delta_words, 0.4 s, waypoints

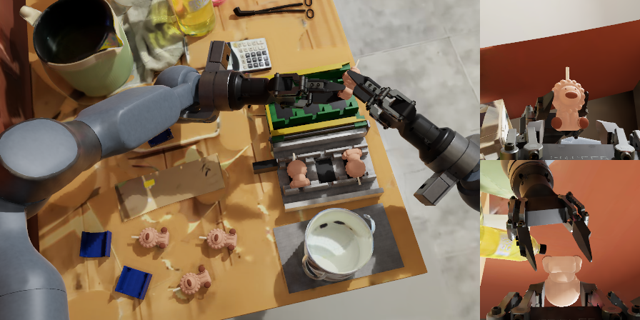R 141 695 406, -76 -21 61, 6 -96 -26, 36. L 122 700 383, 98 -15 -14, -18 -96 -19, 56. Camera 868, -7 93 35, 100 7 0

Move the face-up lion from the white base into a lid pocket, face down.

R right 12 down 7 away 2 tipnear 2 ccw 1 tipright 9 close 36 L left 54 down 12 near 2 tipaway 0 open 1
